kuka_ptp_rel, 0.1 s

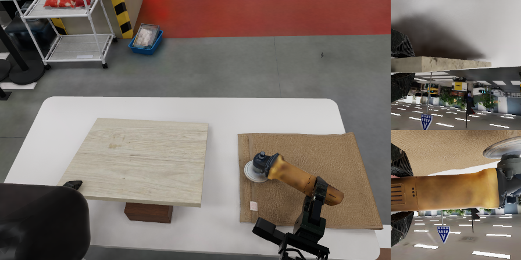R joints 34 -26 -5 -109 53 20 -18, 403 -469 118, 94 -32 -9, 6 -9 99, 48. L joints 39 16 12 -120 107 25 3, 369 213 110, 89 -37 -27, 26 -6 96, 18. Camera 17 -207 886, 59 10 -80, 7 -100 -7

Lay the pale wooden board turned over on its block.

R: PTP_REL {A1 -0.13, A2 0.16, A3 0.03, A4 0.38, A5 0.10, A6 0.15, A7 -0.13}
R: GRIP(7.4)
L: PTP_REL {A1 0.06, A2 1.71, A3 -1.41, A4 1.02, A5 0.69, A6 -1.69, A7 -1.53}
L: GRIP(0.0)
